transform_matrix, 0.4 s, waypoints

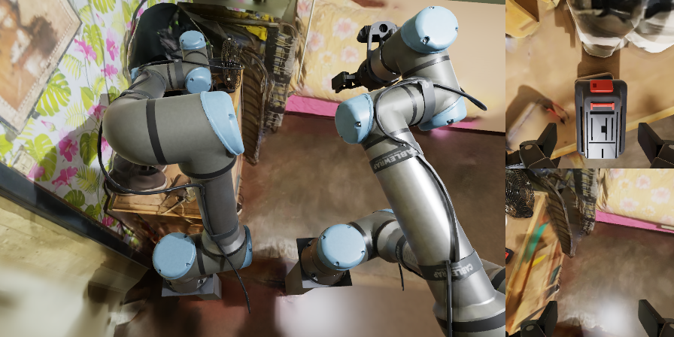R 375 -276 429, 48 2 -88, 3 -100 -1, 87. L 575 165 131, 0 0 -100, 87 -50 0, 87. Camera -169 31 988, 48 -3 -87, -5 -100 1
right matrix: 0.879 0.030 0.476 0.375 0.022 -1.000 0.022 -0.276 0.476 -0.009 -0.879 0.429; gripper: 0.087
left matrix: 0.500 0.866 -0.002 0.575 0.866 -0.500 -0.003 0.165 -0.003 -0.001 -1.000 0.131; gripper: 0.087

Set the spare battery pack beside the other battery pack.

left matrix: 0.498 0.867 -0.001 0.578 0.867 -0.498 -0.003 0.158 -0.003 0.000 -1.000 0.093
